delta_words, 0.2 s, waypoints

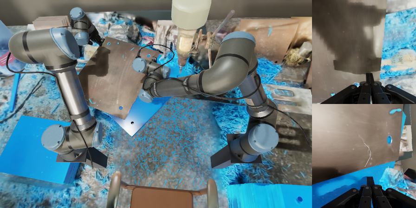R -27 962 762, 24 78 59, 29 -63 72, 1. L -423 945 963, 8 97 22, -93 0 37, 1. Camera 1005, -2 89 45, 100 2 0

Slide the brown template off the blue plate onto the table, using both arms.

R left 1 down 7 away 1 tipaway 0 close 1 L right 1 down 11 away 2 tipaway 0 close 1
